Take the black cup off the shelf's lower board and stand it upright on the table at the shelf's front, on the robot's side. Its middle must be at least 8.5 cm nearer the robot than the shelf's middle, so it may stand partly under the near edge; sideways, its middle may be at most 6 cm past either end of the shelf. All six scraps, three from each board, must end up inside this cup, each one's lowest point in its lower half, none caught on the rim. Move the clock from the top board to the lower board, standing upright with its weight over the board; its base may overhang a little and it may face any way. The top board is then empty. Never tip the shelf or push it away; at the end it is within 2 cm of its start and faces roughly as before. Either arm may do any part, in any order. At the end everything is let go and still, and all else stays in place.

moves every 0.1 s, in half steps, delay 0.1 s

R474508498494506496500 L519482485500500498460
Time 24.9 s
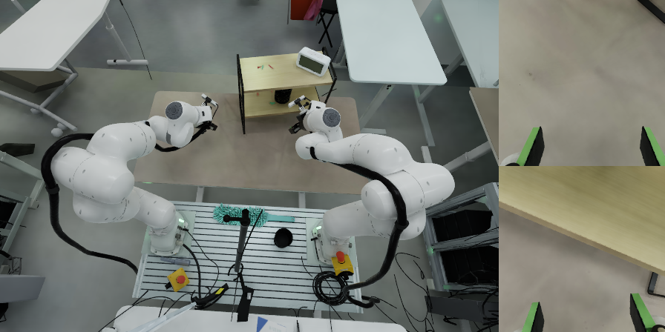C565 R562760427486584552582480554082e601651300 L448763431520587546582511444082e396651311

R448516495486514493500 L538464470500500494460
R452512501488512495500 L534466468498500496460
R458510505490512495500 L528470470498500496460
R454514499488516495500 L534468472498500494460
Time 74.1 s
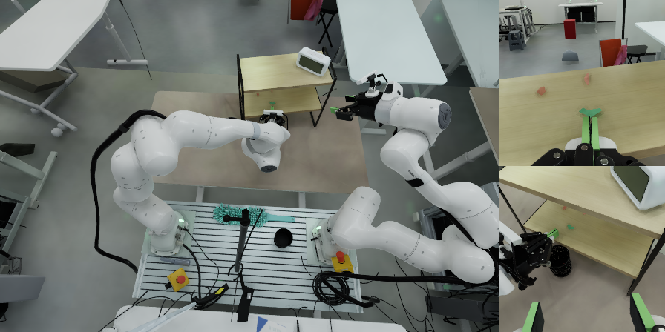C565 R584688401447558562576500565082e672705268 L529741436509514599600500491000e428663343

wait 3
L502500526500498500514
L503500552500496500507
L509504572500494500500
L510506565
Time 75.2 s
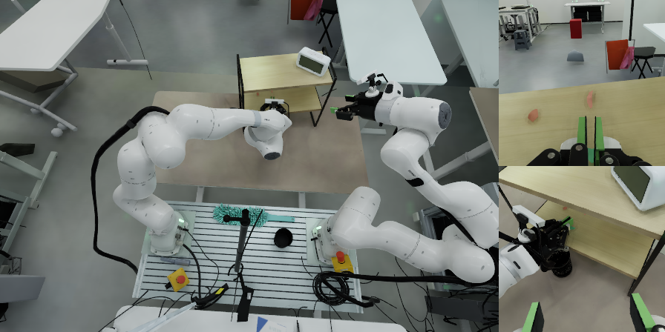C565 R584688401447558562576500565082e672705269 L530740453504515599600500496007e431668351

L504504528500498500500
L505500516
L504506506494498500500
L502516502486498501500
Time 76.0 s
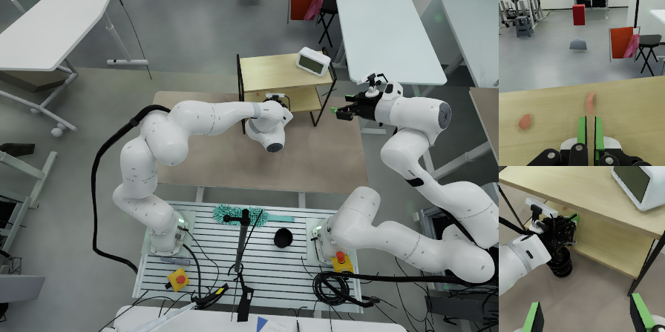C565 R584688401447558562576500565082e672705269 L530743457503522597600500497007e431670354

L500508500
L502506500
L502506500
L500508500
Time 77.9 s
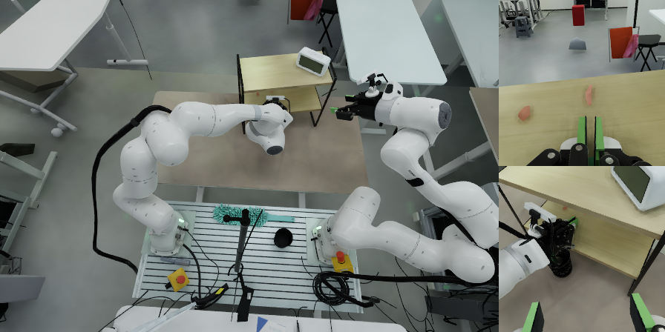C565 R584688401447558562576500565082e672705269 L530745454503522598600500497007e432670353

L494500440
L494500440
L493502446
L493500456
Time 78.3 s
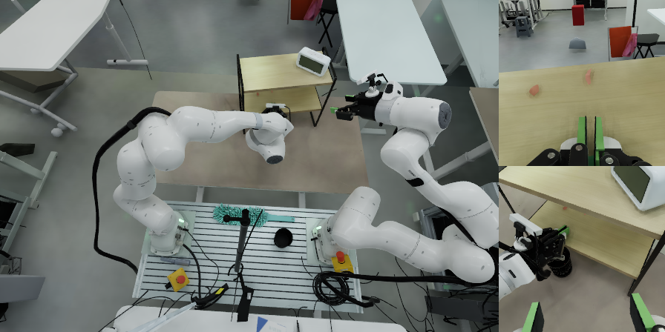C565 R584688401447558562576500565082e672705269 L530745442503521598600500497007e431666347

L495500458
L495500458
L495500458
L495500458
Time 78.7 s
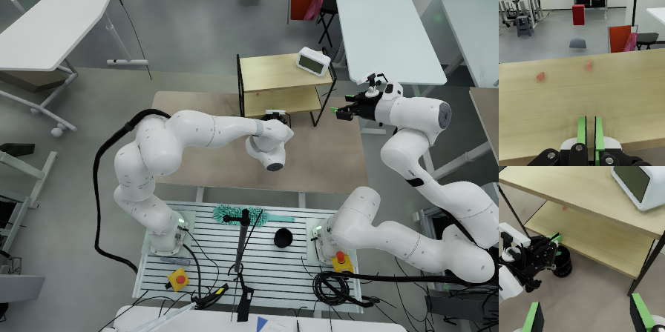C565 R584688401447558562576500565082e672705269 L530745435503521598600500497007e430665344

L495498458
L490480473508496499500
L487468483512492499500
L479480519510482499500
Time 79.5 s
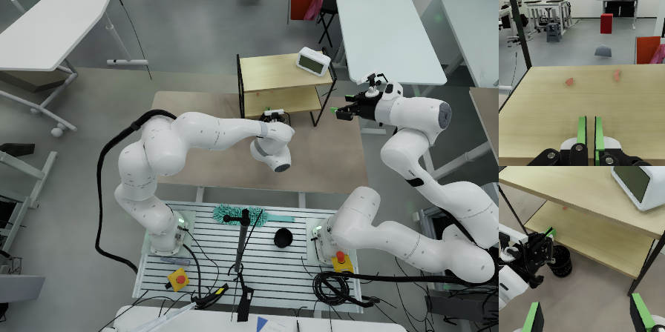C565 R584688401447558562576500565082e672705269 L522742438484516597599500516007e434668346

L482494539502480500500
L488498535502486502500
L495494514502492502500
L497494510500494500500
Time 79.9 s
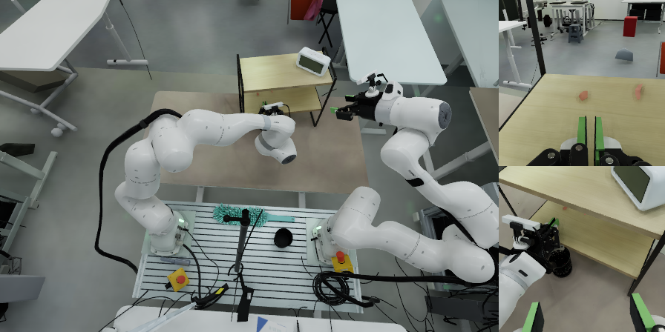C565 R584688401447558562576500565082e672705269 L519742445474515595596500527007e437671349

L493494514500492500500
L491496521500492500500
L495498514500492502500
L495496510502494502500
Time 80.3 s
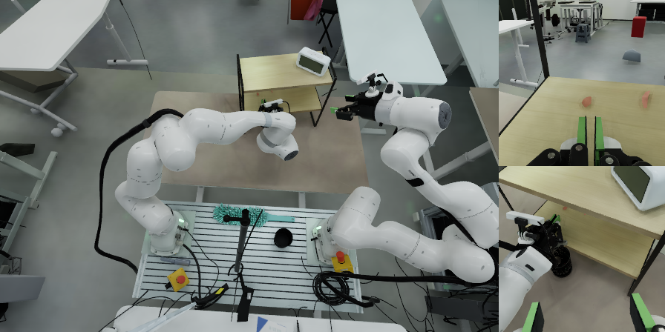C565 R584688401447558562576500565082e672705269 L518742448469515594595500531007e439673351

L497494512502494500500
L497496512500494500500
L497494510500494500500
L498494504
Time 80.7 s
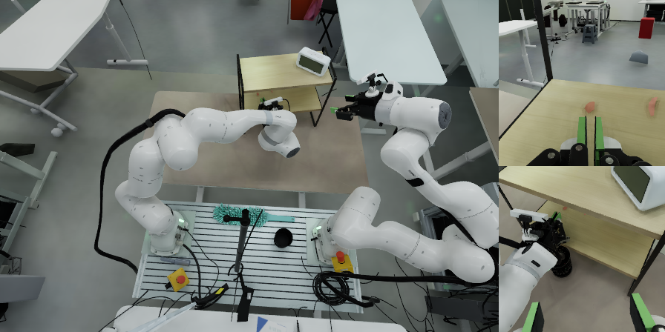C565 R584688401447558562576500565082e672705269 L517741450465514593594500535007e440675352

hold
hold
hold
hold
hold
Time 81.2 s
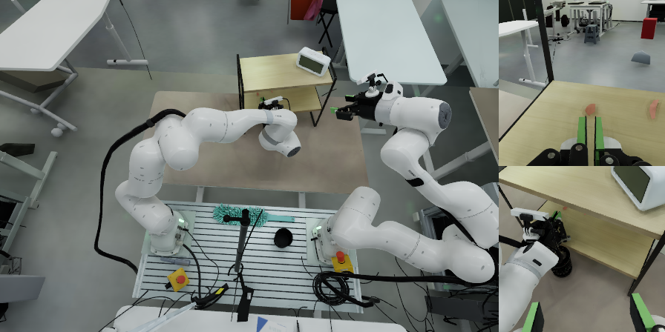C565 R584688401447558562576500565082e672705269 L517741451464514592593500536007e440675352

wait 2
L490500525500500500494
L479500551500498500494
L473502572
L476502572
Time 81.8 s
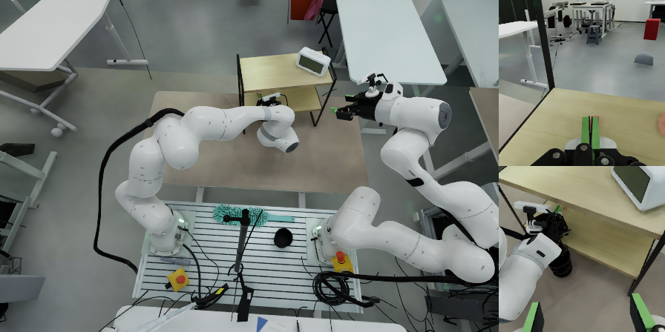C565 R584688401447558562576500565082e672705269 L512741460463514592593500538001e439676354

L489502541
L489502541500498500500
L483502551
L485504545
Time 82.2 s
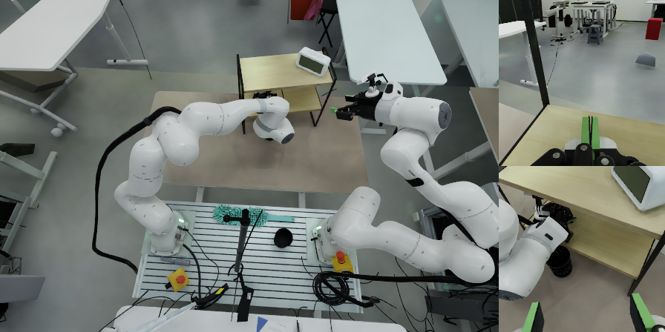C565 R584688401447558562576500565082e672705269 L509741468462514591592500538001e438677357

L499516516492502497499
L509520489486502493499
L507516486490500495499
L503508490
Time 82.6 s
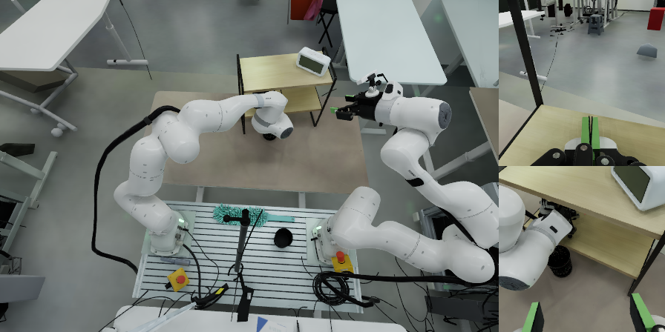C565 R584688401447558562576500565082e672705269 L508744471462521590592500538001e438678358

L516508469
L523504454
L527502444
L524502442
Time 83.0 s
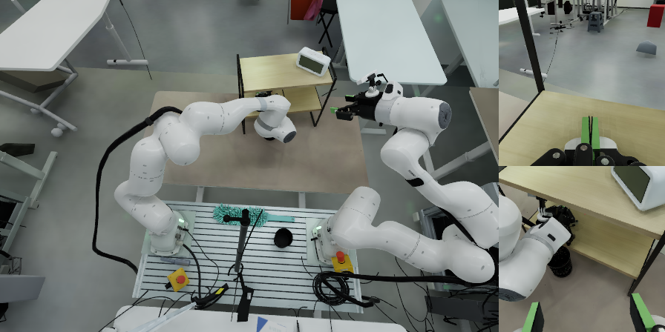C565 R584688401447558562576500565082e672705269 L512744464463521590592500538001e439678357

L524502442
L524502442
L523502444
L521502449
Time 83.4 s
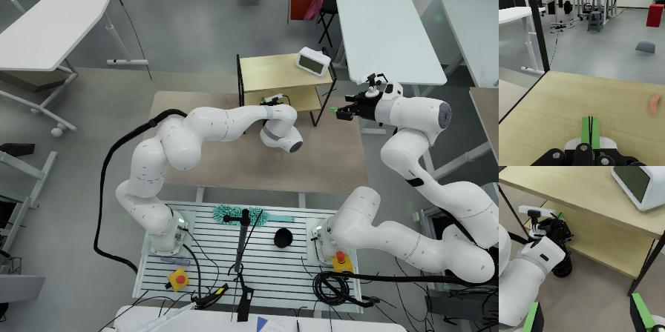C565 R584688401447558562576500565082e672705269 L518744452463521590592500538001e442677353

L521502451
L521502453
L519502457
L518502461
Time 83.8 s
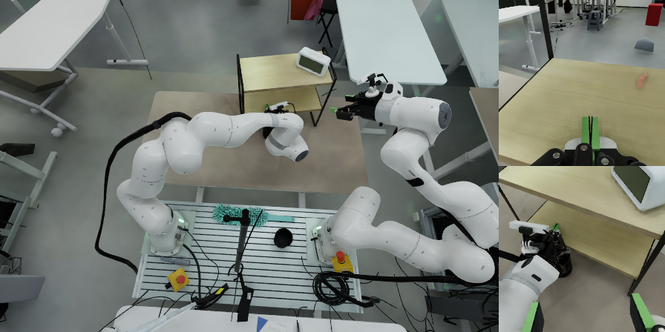C565 R584688401447558562576500565082e672705269 L523744441463521590592500538001e444677349

L516502465
L518502465
L518502465
L518502465
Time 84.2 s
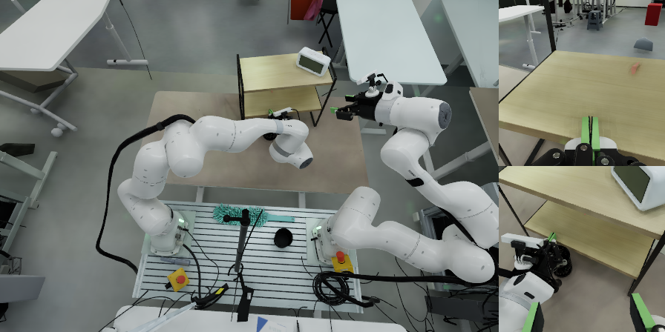C565 R584688401447558562576500565082e672705269 L526744433463521590592500538001e446677347

L518490473504500502499
L519478479510502503499
L515482521508508503499
L512496559504512502499
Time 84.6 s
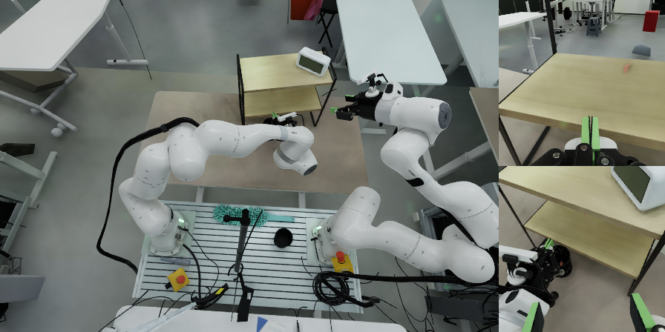C565 R584688401447558562576500565082e672705269 L530741428464517592593500537001e448678345

L505502574500512500499
L508500564502512500499
L513496549504512500499
L509500550502510500499
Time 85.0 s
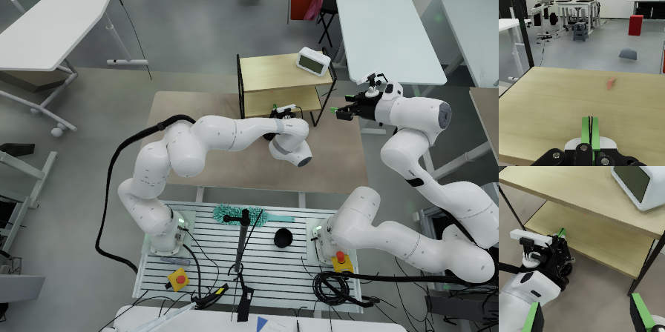C565 R584688401447558562576500565082e672705269 L532741441471515595596500529001e447678348

L505502542500508500499
L506500532500508500499
L508500524500506500499
L504500524500506500499
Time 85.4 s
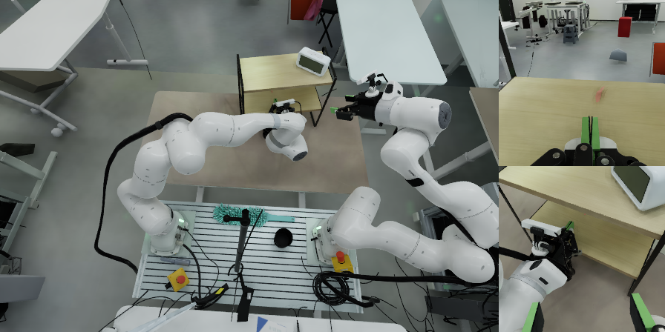C565 R584688401447558562576500565082e672705269 L533741449476515596597500524001e445678350

L503500522
L503502518502504502499
L505502516
L505504516500504500499
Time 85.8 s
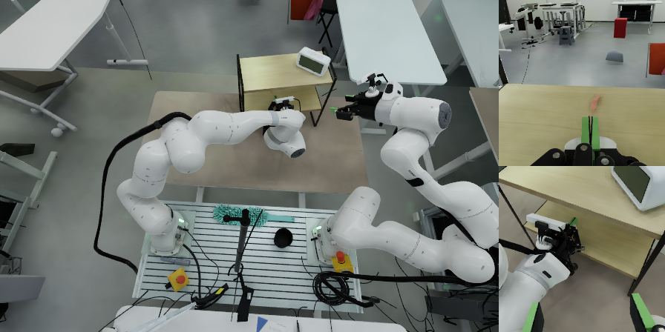C565 R584688401447558562576500565082e672705269 L533741453478514597598501522001e445678351

L505502518
L503500514
L502500506
L504502502
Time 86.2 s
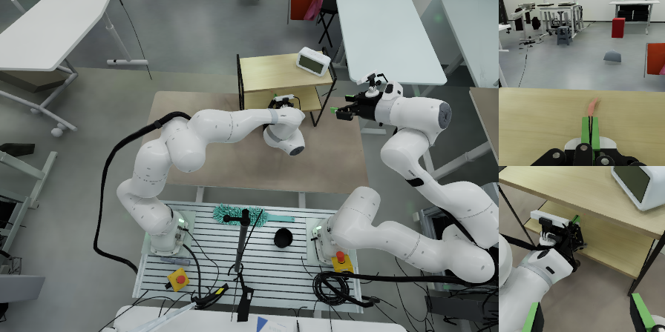C565 R584688401447558562576500565082e672705269 L533741455479514597598501521001e445679352

hold
hold
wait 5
L496500528
L494500557
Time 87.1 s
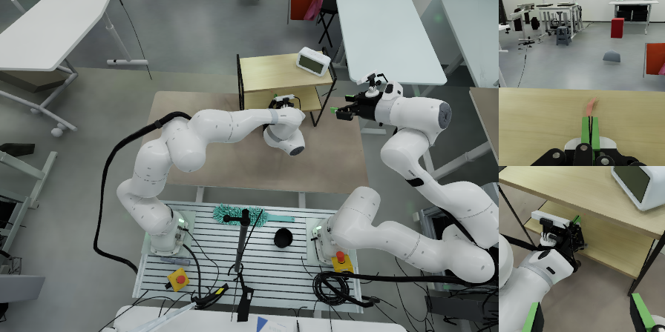C565 R584688401447558562576500565082e672705269 L533741457480514597598500520001e445680354

L491502577
L495502572
L500498538
L499498540
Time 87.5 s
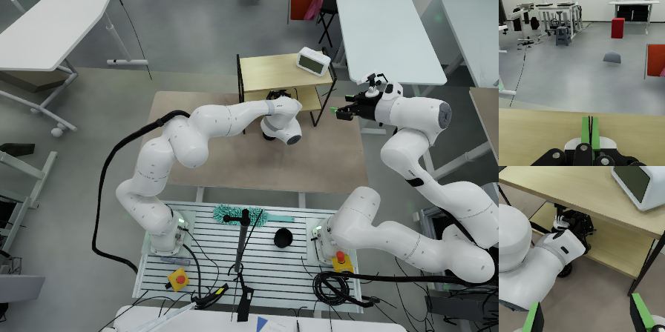C565 R584688401447558562576500565082e672705269 L531741470480515597598500520001e445684358

L495498554
L495502550
L500512526492500499499
L504516504488500497499
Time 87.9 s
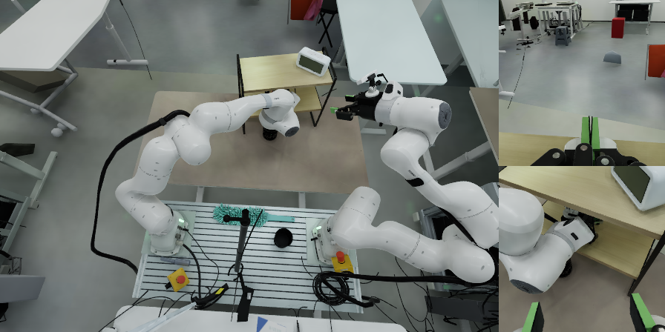C565 R584688401447558562576500565082e672705269 L530742479480515597598500520001e445687361

L500512496488500497499
L496512492494500498499
L498508470
L499502456
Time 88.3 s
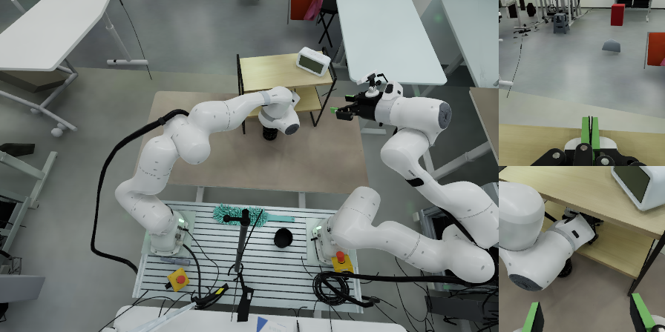C565 R584688401447558562576500565082e672705269 L531744478480522596598500520001e444687362

L494502440
L492502434
L491502428
L494502430
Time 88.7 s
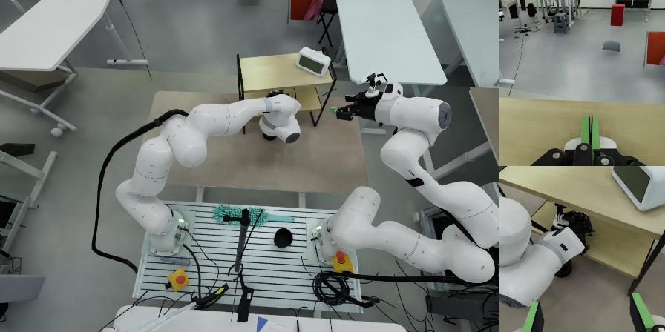C565 R584688401447558562576500565082e672705269 L531744467481521596598500520001e444682357

L492502434
L492502436
L492502438
L492502440
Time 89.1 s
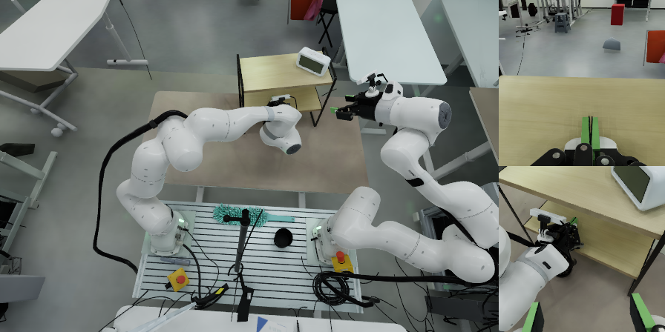C565 R584688401447558562576500565082e672705269 L530744452481521596598500520001e442676351

L492502442
L492502444
L493500450
L491502454
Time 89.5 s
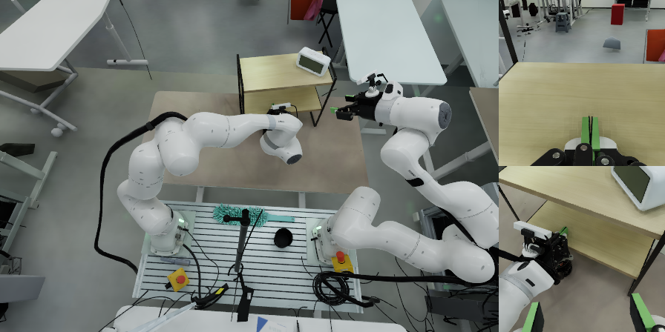C565 R584688401447558562576500565082e672705269 L530744442481521596598500520001e441673347

L491502458
L493500456
L493500458
L492500464
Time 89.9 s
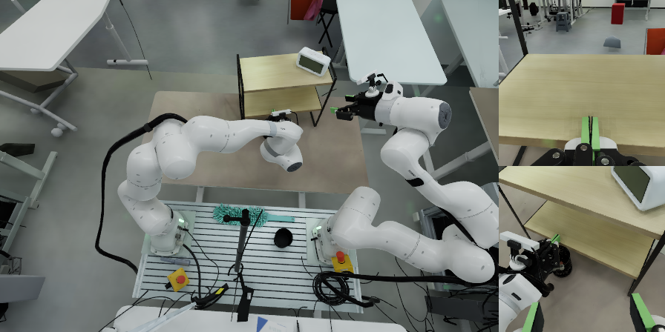C565 R584688401447558562576500565082e672705269 L530745433481521596598500520001e441671344

L492498474
L492486472506500502499
L492474464510498503499
L492482472508500501499
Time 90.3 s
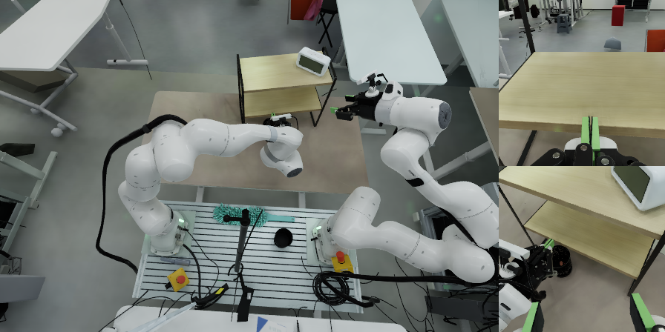C565 R584688401447558562576500565082e672705269 L529743428480519596598501520001e440669341

L495494490
L492504506
L496500504
hold
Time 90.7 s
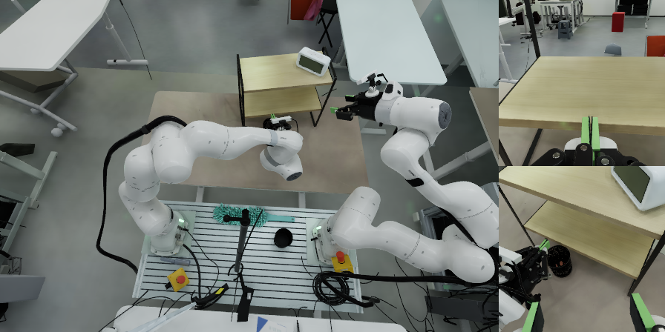C565 R584688401447558562576500565082e672705269 L528742426480517597598500520001e440668340

hold
hold
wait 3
R508500530506492504490 L488490493492502501540
R518498557512484507490 L477480485482506501540
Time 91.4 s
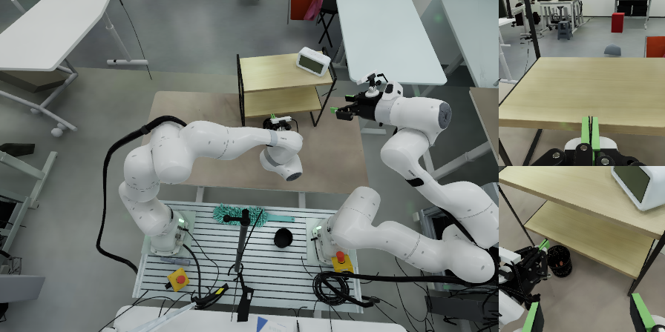C565 R584688401446557562575500566082e672705270 L528741425480517597598501520002e439667339

R515502553508486507492 L479478487484506501540
R509498550508490507500e512498535 L479482489486508501540
R515494553511492509500e508494528 L481494485484510501540
R524502569511490513500 L473480484480512499540
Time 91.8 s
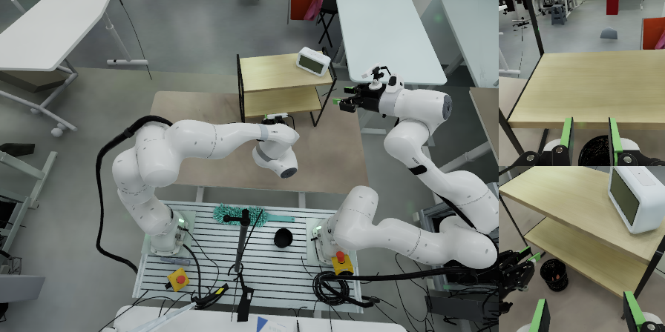C565 R587688413437549560569499572072e676707278 L524738422485528595599503515036e431661334

R509502544506490508500 L479476491486506501540
R503496544507492510500 L483488489486508501533
R516496555509496509500e508500538 L483496485484510501524
R523500573511494513500e509504550 L471478484480512499514
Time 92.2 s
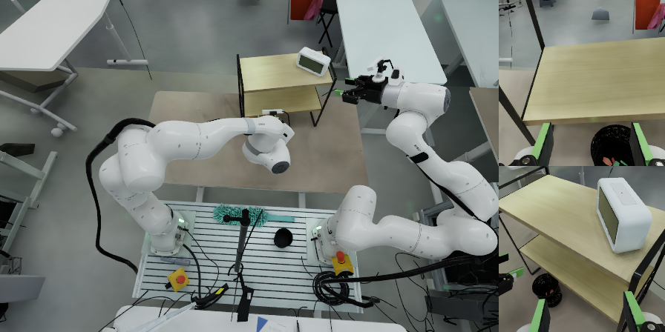C565 R591688425430540560565499576072e679708287 L519734419492540591600504507077e421656327

R505500546507494510500 L479480489488508501506
R501496544507492510500 L485492489488510501500
R509500554509492509500 L483496487482512501500
R514502569509490513500e508520568 L473478488480514499500
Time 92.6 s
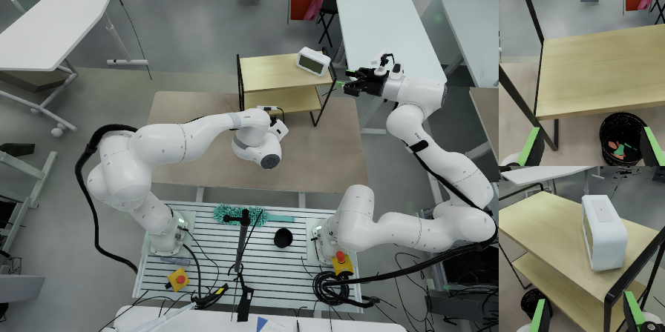C565 R592688435426533558562499579072e680709295 L516731417498549587600505500082e413653321

R484502563507490510500e502502566 L467470484480516499500
R471502546502496504500 L473486480478516501500
R474504530 L477488487482514501500
R491502515 L479486489484512501500
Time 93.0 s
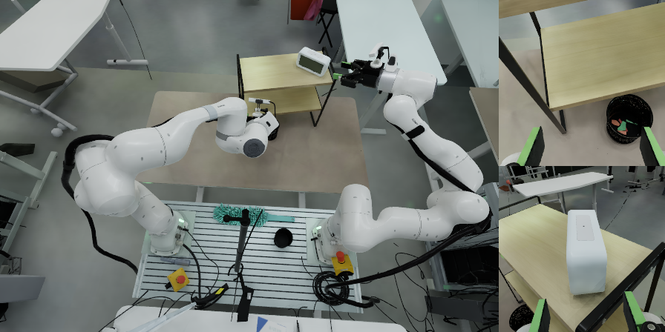C565 R588689447421527555557500582072e681711307 L509725414508562578599503488082e403651312

R504500504 L481492485484512501500
R504500498 L481488487486512501500
L485490491490510501500
L494498492492506501500
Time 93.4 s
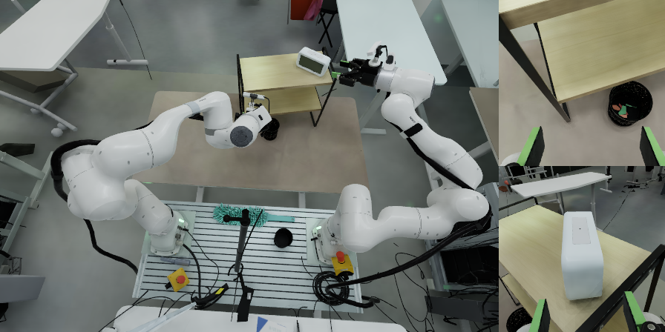C565 R589689448421527556558500582072e680710309 L505723411513568572598502481082e397651308

L496498496494506500500
L494494494494508500500
L490492493492508501500
L488492493492508501500
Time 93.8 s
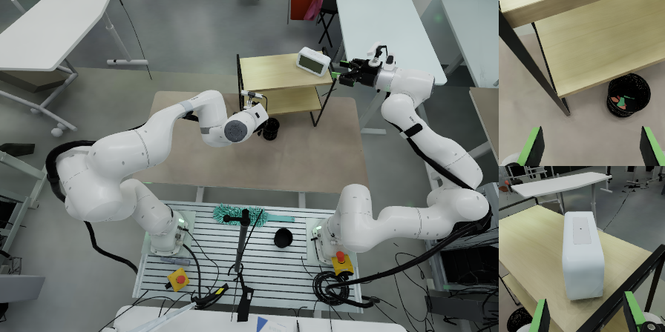C565 R589689447421527556558500582072e680710309 L504722410516572568597500476082e395651307

L494496494492506503500
Re498490494 L498500496
Re498490494
hold
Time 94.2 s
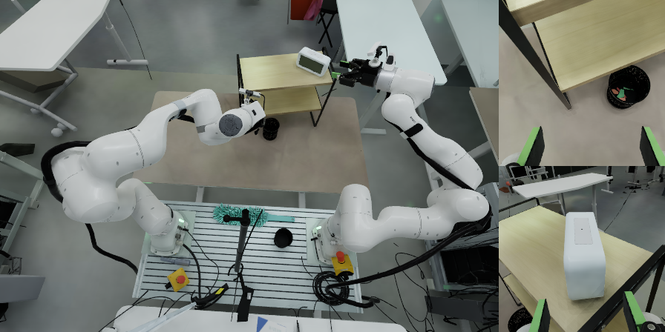C565 R589689447421526555557500582072e680709308 L502722409518575564596500473082e393652306

hold
hold
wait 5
R483504513500498500500
R465508524500496500500
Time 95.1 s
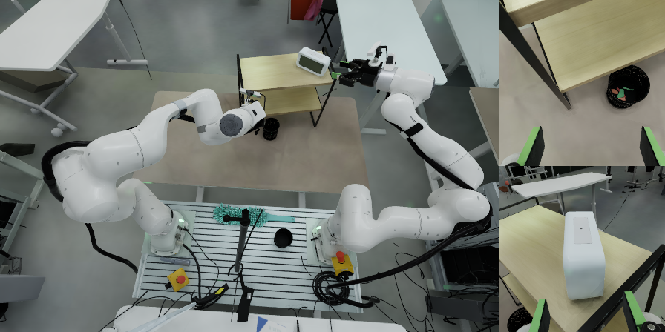C565 R588689448421527555557500582072e680708309 L503721409517575564596500473082e393652307

R469504522
R477500519
R489500513
R481502513
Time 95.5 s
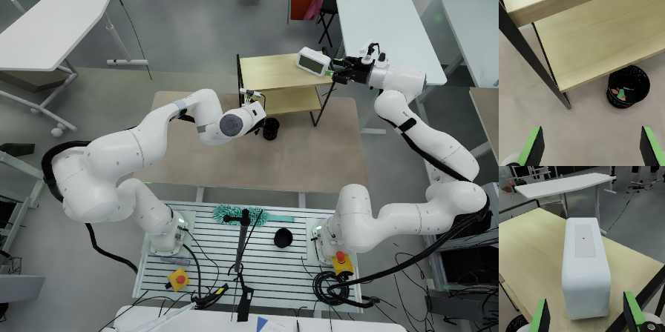C565 R582690451420526554556500583072e679707314 L503721409517575564596500473082e393652307

R481500513
R489500513
R493500508
R491500509
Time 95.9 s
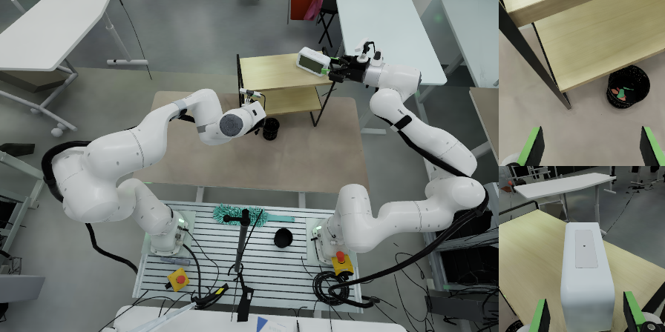C565 R579690454420526554556500583072e677705318 L503721409517575564596500473082e393652307

R487500511
R489500511
R491500509
R498500504
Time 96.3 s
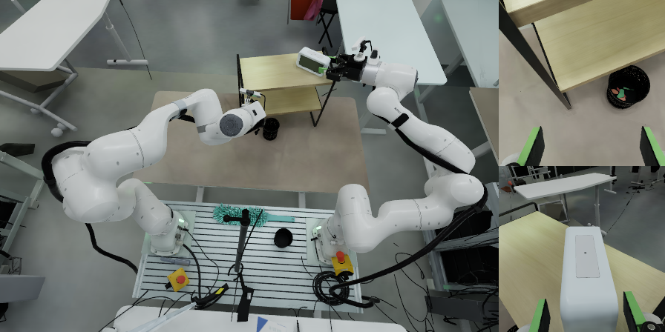C565 R576690455420526554556500583072e677704319 L503721409517575564596500473082e393652307

hold
hold
hold
R500502500500498498460
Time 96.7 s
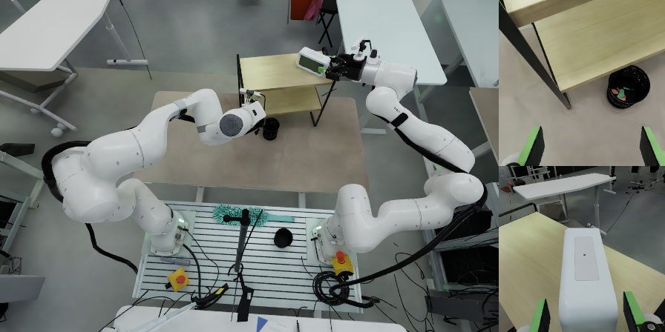C565 R576690456420526554556500583072e676704320 L503721409517575564596500473082e393652307

R500502500500498498460
R500500500500500500460
R500498500500500500460
R498500498500500500460
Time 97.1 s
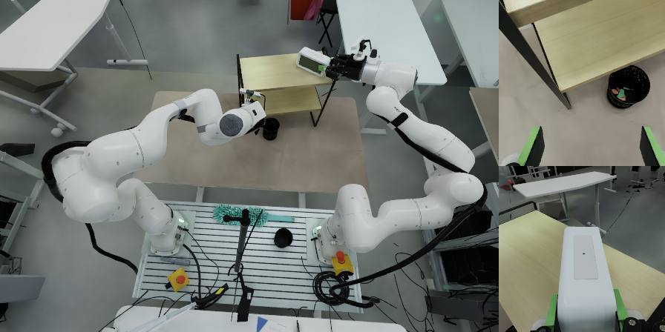C565 R576690456420527554556500583050e676704320 L503721409517575564596500473082e393652307

R500500500500500500460
R500500500500500500460
R500500500500500500460
hold
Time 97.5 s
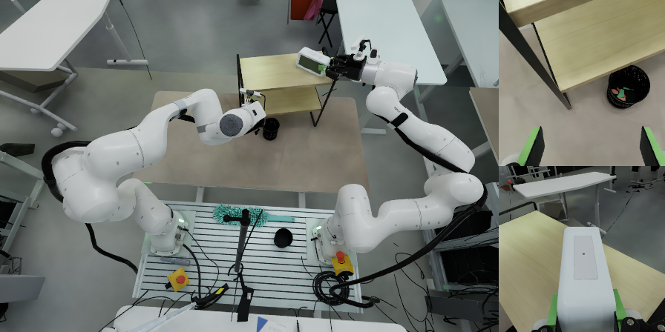C565 R576690456420527554556500583048e676703320 L503721409517575564596500473082e393652307

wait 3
R500466500
R500432500
R529416488502498504490
R557430476504494506490
R576474473508494507490
